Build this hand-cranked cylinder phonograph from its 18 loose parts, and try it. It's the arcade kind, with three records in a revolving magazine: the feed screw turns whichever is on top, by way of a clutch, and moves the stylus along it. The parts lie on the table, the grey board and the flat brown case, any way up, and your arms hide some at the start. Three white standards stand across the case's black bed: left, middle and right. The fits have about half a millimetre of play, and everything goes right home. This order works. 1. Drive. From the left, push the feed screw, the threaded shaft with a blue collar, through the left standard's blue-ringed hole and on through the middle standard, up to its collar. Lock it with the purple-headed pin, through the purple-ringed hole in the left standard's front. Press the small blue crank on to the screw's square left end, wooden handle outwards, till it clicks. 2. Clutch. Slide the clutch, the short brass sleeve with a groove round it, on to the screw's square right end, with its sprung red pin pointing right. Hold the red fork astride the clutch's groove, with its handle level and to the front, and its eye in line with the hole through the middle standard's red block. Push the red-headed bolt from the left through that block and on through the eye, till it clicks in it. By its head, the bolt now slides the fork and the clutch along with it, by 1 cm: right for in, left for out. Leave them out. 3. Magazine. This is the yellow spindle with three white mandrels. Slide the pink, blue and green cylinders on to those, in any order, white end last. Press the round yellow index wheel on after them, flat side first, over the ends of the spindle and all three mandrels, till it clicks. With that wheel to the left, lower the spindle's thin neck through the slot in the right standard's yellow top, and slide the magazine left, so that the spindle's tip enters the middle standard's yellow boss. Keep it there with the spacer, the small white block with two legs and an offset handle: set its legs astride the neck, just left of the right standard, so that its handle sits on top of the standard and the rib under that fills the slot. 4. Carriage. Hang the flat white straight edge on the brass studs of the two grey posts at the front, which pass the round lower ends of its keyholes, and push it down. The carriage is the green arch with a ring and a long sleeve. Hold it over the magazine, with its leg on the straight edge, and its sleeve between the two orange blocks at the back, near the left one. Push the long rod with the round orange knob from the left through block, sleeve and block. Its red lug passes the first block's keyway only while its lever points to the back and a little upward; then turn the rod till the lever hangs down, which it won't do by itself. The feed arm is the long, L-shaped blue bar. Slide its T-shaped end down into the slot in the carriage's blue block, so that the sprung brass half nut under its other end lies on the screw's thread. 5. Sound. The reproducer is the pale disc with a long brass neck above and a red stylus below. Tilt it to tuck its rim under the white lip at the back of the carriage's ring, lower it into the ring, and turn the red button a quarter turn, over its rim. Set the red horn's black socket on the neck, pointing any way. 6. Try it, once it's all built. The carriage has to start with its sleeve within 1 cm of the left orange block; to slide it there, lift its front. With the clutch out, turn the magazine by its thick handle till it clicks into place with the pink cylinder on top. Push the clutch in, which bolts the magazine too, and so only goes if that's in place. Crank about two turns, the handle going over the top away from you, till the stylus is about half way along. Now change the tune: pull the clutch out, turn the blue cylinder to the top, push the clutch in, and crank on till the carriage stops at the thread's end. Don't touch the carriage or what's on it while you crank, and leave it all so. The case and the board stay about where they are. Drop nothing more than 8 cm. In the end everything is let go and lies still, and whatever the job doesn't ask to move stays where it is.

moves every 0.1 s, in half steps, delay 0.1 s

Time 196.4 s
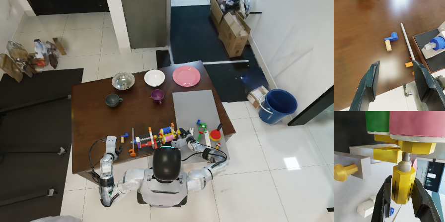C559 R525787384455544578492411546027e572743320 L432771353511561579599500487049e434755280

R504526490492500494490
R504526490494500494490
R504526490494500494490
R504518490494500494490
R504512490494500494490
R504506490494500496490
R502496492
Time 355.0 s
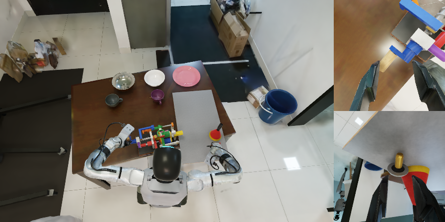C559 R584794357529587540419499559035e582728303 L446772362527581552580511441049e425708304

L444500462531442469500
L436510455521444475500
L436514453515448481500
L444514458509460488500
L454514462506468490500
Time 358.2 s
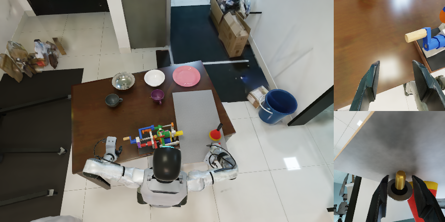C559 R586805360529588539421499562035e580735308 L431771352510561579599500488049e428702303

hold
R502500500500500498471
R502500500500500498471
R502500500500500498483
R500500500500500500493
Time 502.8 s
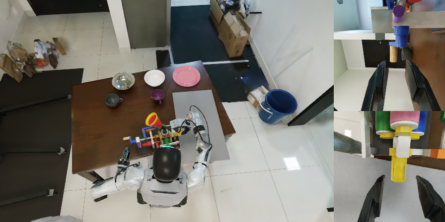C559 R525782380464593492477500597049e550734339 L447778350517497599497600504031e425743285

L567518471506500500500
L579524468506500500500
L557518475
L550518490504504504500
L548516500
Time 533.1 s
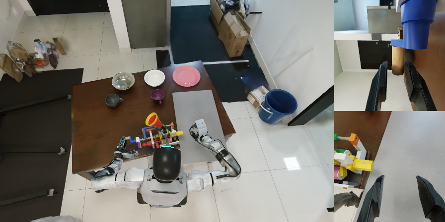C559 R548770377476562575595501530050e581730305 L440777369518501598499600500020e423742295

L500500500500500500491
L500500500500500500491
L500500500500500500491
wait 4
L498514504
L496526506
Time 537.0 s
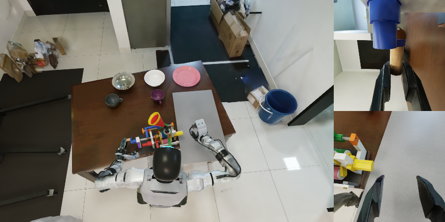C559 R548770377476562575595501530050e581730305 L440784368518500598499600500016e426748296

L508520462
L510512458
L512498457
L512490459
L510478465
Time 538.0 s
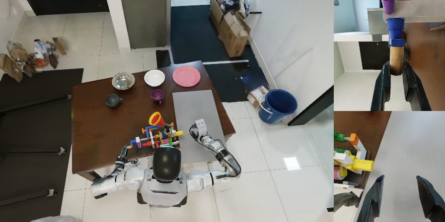C559 R548770377476562575595501530050e581730305 L443780356519501598497600500016e424742289

L497466520
L495470526
L491480532
L490486537
L488500539
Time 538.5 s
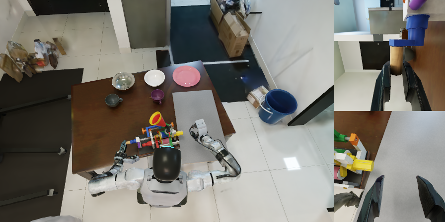C559 R548770377476562575595501530050e581730305 L442773361518500598497600500016e422738291

L488508539
L488520535
L489528529
L491536520
L493540514
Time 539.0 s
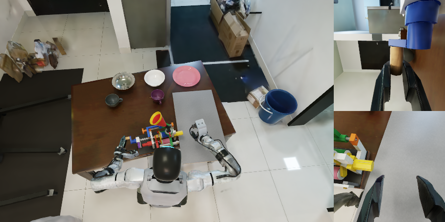C559 R548770377476562575595501530050e581730305 L440776369518501598499600500016e423742295

L496542502
L500542494
L501538482
L505536474
L503524480
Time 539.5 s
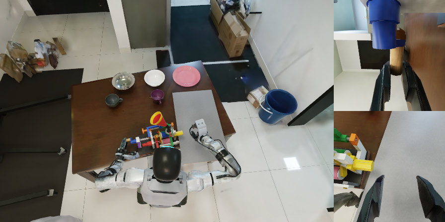C559 R548770377476562575595501530050e581730305 L440784368518500598499600500016e426748296

L505518478
L505514476
L507512474
L505506482
L505502484
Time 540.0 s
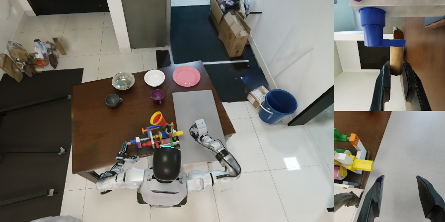C559 R548770377476562575595501530050e581730305 L441787364518500598498600500016e427749294

L505500482
L505498482
L505496482
L505496482e501498480
L503496488
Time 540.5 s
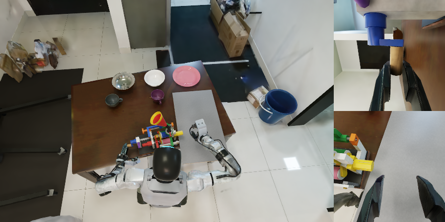C559 R548770377476562575595501530050e581730305 L442787360518501598499600499016e427749292

L502498496
hold
hold
hold
hold
hold
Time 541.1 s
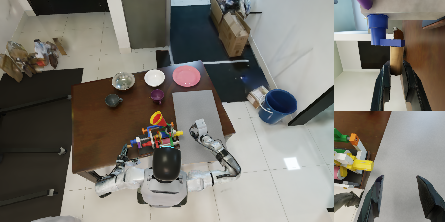C559 R548770377476562575595501530050e581730305 L442787360518501598498600500016e427748291

hold
L500500500
L498498500500500500516
L498500500500500500516
L498500500500500502511
hold
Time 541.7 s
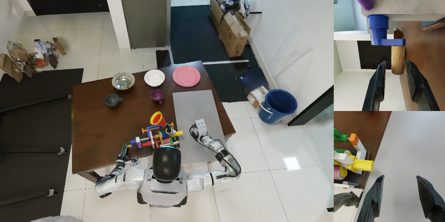C559 R548770377476562575595501530050e581730305 L442787359518500598499600500030e427749290

hold
hold
hold
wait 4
L497500484
L493500468
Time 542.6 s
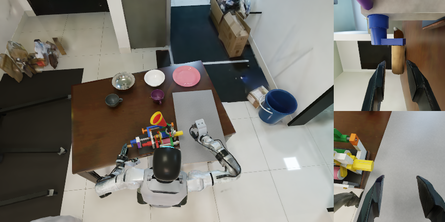C559 R548770377476562575595501530050e581730305 L442787359518500598498600500030e427748290

L484490451
L482482447
L488482464
L479472473
L467464469502498500500
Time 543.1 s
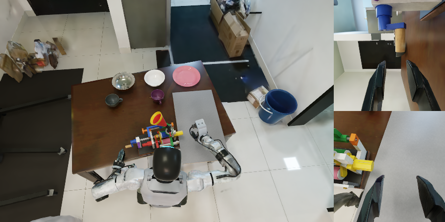C559 R548770377476562575595501530050e581730305 L438784350519501598496600500030e425743286

L463462472
L471466479
L484480491
L492492494
hold
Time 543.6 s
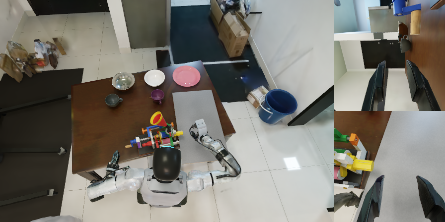C559 R548770377476562575595501530050e581730305 L432778345519500598495600501030e423735284

hold
hold
hold
hold
hold
hold
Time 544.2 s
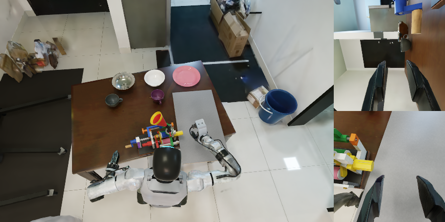C559 R548770377476562575595501530050e581730305 L432778345518500598496600501030e423735284

hold
hold
hold
hold
hold
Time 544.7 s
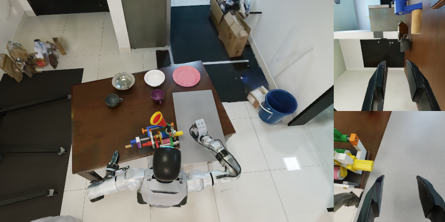C559 R548770377476562575595501530050e581730305 L432778345518500598496600501030e423735284

hold
hold
hold
hold
hold
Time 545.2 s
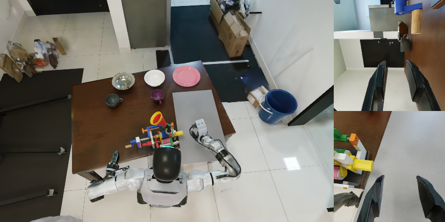C559 R548770377476562575595501530050e581730305 L432778345518500598496600501030e423735284

hold
hold
hold
hold
hold
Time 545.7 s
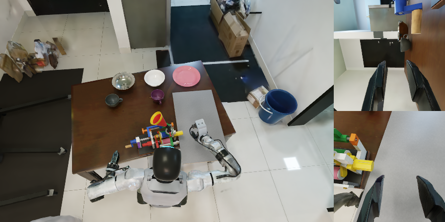C559 R548770377476562575595501530050e581730305 L432778345518500598496600501030e423735284

done
